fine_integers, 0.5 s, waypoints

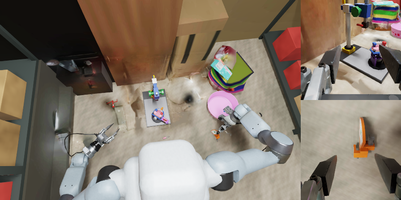R 235 -491 97, -26 23 -94, 44 -84 -33, 54. L 315 264 286, 66 -74 -11, -75 -67 0, 53. Camera 51 38 1493, 34 -2 -94, -11 -99 -1
23517,-49071,9713,-27434,-7097,2849,5404,31500,26393,28555,18292,-8219,16400,5330

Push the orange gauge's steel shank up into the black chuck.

22462,-50945,9056,-27616,-6507,3218,5378,31576,26356,28546,18289,-8175,16452,5445
